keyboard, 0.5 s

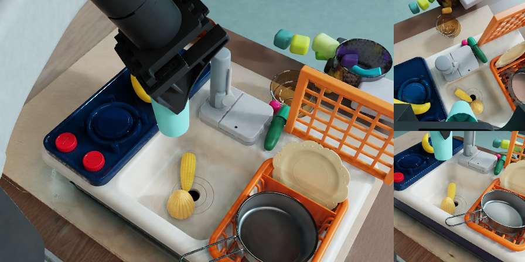R -37 396 343, 42 89 19, 49 -5 -87, 45. Camera 552, 0 81 59, 100 0 0

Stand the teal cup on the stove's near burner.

> a49 f5 w20 q11 j1 x6
